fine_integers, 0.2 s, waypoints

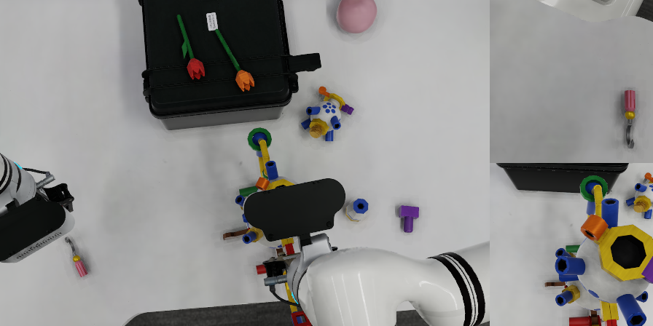R 248 -41 194, 25 4 -97, 16 -99 0, 25. L 337 295 85, -7 -11 -99, -49 87 -7, 15. Camera 160 27 977, 27 -1 -96, -5 -100 0
24794,-4141,19444,-30829,-2434,-4028,2535,33709,29477,8474,7650,-29452,1418,1513

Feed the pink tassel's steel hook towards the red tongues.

24812,-4161,19448,-30911,-2434,-4057,2608,34454,31419,8488,6243,-29798,496,1442
